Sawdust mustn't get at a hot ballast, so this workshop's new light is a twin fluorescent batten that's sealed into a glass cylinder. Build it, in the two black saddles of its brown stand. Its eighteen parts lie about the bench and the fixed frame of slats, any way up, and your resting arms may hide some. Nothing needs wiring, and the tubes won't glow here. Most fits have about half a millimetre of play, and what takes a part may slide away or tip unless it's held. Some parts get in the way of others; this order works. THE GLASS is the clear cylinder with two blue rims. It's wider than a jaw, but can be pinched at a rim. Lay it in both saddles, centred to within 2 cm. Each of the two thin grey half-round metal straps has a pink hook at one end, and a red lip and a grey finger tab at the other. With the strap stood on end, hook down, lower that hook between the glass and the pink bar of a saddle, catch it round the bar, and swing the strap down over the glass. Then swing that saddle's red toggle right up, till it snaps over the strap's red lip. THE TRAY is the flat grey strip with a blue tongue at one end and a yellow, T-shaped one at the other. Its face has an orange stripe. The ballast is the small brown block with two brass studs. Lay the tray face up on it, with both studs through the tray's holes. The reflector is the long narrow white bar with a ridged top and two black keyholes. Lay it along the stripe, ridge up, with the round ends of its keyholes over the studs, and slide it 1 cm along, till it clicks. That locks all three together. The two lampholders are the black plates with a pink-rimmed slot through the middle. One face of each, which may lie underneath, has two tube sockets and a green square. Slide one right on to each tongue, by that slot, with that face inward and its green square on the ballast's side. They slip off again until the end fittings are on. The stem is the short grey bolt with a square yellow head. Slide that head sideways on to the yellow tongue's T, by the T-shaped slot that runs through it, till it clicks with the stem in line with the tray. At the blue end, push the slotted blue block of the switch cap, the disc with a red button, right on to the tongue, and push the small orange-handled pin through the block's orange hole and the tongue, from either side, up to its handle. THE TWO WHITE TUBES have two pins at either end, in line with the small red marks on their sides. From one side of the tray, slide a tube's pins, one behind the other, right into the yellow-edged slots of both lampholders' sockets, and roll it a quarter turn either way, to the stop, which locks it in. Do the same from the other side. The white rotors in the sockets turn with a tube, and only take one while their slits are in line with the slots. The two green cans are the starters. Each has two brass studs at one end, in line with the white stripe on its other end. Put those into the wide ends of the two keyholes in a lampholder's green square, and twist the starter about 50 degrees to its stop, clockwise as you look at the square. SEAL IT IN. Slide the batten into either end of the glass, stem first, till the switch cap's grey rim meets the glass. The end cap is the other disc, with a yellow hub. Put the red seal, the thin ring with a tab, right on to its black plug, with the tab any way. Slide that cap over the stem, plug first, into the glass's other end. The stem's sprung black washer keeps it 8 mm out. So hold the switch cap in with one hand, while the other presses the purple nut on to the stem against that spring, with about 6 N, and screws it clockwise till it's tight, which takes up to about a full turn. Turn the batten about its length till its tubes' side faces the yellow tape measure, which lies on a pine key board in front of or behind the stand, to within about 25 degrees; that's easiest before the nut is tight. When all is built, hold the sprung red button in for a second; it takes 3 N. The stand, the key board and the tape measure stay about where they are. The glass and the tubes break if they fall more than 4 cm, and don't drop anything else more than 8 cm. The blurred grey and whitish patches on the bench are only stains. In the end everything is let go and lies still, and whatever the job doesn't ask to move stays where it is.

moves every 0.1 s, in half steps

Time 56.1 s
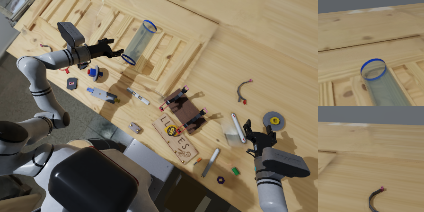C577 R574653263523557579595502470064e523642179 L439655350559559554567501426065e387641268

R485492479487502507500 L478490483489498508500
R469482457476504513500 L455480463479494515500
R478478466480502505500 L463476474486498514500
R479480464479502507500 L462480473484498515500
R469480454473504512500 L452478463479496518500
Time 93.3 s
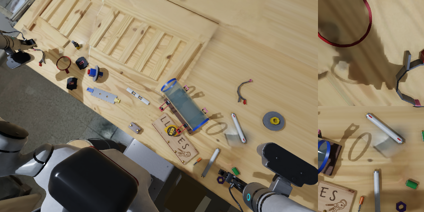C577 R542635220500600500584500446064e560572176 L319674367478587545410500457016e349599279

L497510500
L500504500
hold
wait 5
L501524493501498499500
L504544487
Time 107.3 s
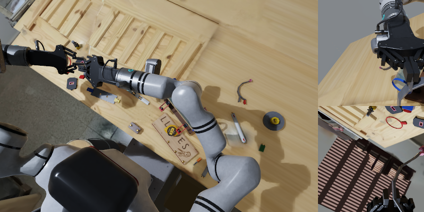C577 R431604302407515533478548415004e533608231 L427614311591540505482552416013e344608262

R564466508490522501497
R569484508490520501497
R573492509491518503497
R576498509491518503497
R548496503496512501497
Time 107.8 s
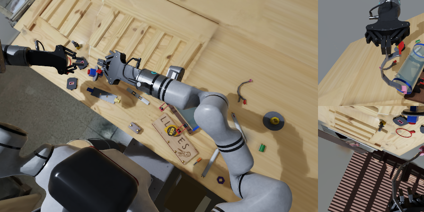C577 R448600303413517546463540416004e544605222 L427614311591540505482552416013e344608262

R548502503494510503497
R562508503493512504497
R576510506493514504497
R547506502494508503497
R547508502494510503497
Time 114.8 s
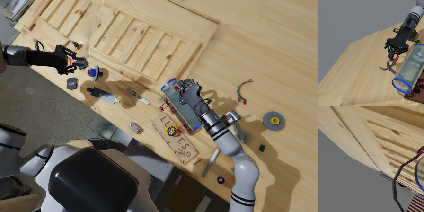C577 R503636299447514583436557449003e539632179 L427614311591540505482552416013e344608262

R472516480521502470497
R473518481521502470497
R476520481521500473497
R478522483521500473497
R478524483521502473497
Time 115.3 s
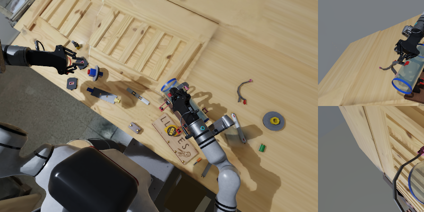C577 R497640295450511586454580463003e530638172 L427614311591540505482552416013e344608262

R480526486521502473497
R482526487521502473497
R486526489519502476497
R489522491516502482497
R492518494511502486497
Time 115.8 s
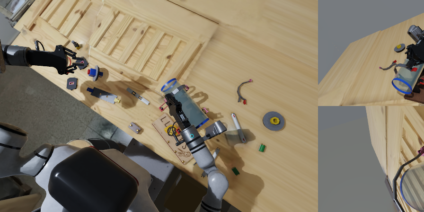C577 R492647291452506588478596481003e517643168 L427614311591540505482552416013e344608262

R497510497506502494497
R497510497506502494497
R497512497507502490497e500498492
R497512497507502490497e503496492
R499512496506500492497
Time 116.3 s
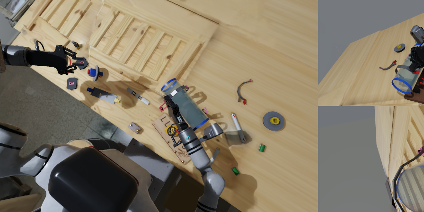C577 R490650290453504588487598488003e514643167 L427614311591540505482552416013e344608262

R497512497507500493497
R499510499506502494497
hold
Re510496496
Re513496496
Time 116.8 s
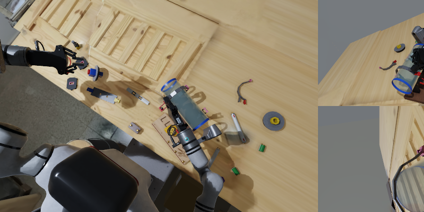C577 R490651290454503589490599491003e513643166 L427614311591540505482552416013e344608262

hold
hold
hold
R500506500503500494497
R499510499507500490497
R499508499506502494497
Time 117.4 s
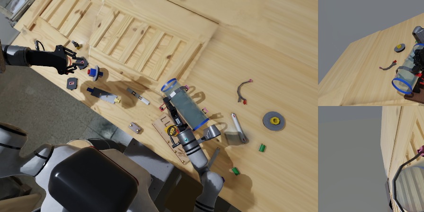C577 R489652289453503588495600494003e513643166 L427614311591540505482552416013e344608262

R497508500504502496497
R497510500506502492497e504498496
R499508499504502493497e511496494
hold
hold
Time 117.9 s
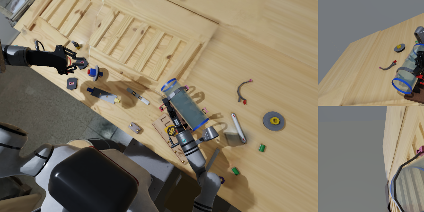C577 R489654289455502589500600497004e512643166 L427614311591540505482552416013e344608262

hold
hold
R500500500500500500514
R500500500500500500509
R500500500500498500505
hold
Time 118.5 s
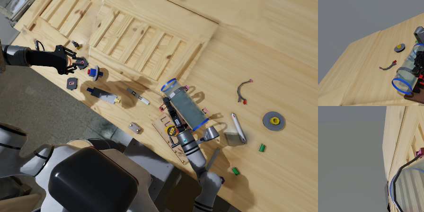C577 R490654289455502589500600497012e513643166 L427614311591540505482552416013e344608262

R496498499
R494498500
R494498500
R496498499
R496498499
R496498499
R494498500
R494498500
R496498499
R496498499
R496498499
R496500499
R496500499
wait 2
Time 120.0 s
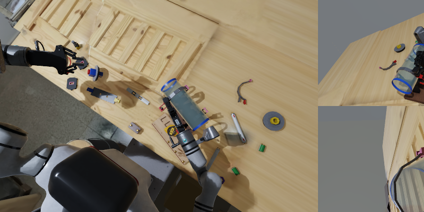C577 R489654289454502589500600497012e513643165 L427614311591540505482552416013e345609262

R509498477 L517518492510508499540
R520498455 L534536483520516497540
R529482447496504490500 L541542479523520495540
R524464448492504483500 L541540482523518495521
R513476468494502486500 L526524489511510497509
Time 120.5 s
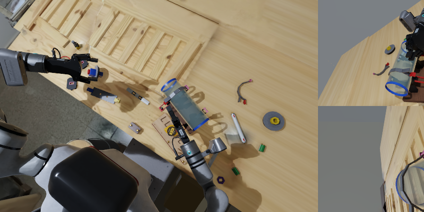C577 R494649279456507589506600495012e517637155 L435623307593538499473566430064e349617262

R520480475492502480500 L526522489510510496500
R526460469486502472500 L533532485520516495500
R521468476492502474500 L526524486513512496500
R538488482492500472500 L526524486513510496500
R561492485488500470500 L533534485518516496500
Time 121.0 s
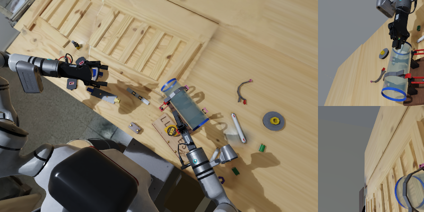C577 R502642273461524589525596485012e531624148 L442630304593535494467576444064e354624263

R548490492492500474500 L527526488510512496500
R547494493490498476500 L526522489511510494500
R562490495489496472500 L528530486517512494500
R557490498489498474500 L526526486513510496500
R551492495486498474500 L530530485514512494500
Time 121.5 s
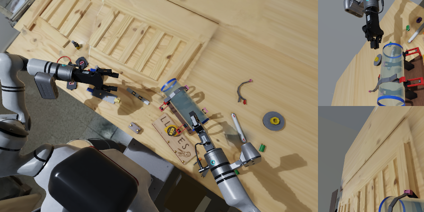C577 R516640272467541585544586475012e545609149 L448637300594533488465584459064e361630262

R559486492483494466500 L538538482520516492500e542534500
R558488491483494463500 L541542479521518490500e547536499
R550494488482494464500 L543542478521518490500
R555502493479492464500 L543542478520516489500
R569508502479490464500 L541540479520516489500
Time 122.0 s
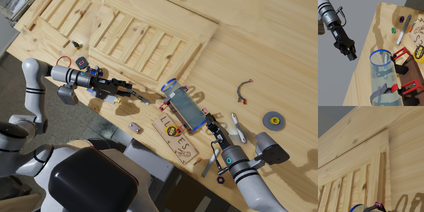C577 R531639270479563574570563466012e555591156 L459648295594528480469594484064e370637262

R545504503489494480500e517480528 L526524486511510494500
R541506505490494484500e512490530 L524520487509508494500
R555516508485492479500 L530530485517512492500
R549510510487494482500 L527526488513510493500
R547512513487494482500 L527524488510510493500
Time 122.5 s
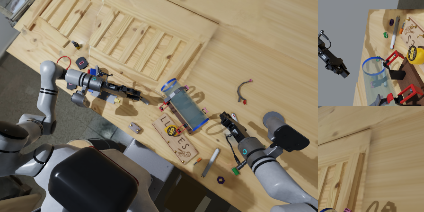C577 R542642271486574566580548464012e558586164 L464654292593526475473596498064e376640262

R559522515482492479500 L533532485516512490500
R549516516485492481500 L528528486513510493500
R541520522487492484500 L527524488513508493500
R548532523485490481500 L531528486516510490500
R541528522486492483500 L527528485511510492500
